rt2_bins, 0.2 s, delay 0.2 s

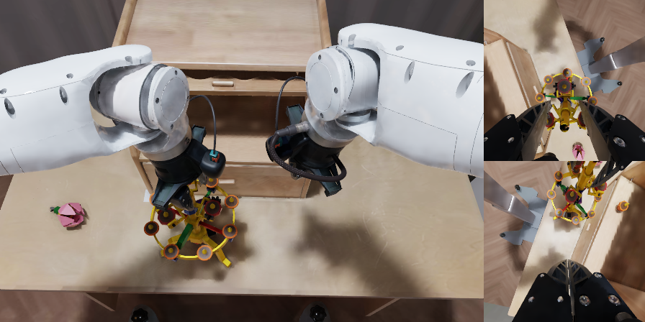R 406 -139 300, 5 15 -99, 93 35 10, 0. L 388 34 275, -5 -17 -99, -93 37 -2, 48. Camera 94 -45 861, 52 -1 -85, -1 -100 0

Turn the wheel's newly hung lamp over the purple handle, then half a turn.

0 132 151 125 122 129 133 255 135 151 133 127 119 121 118
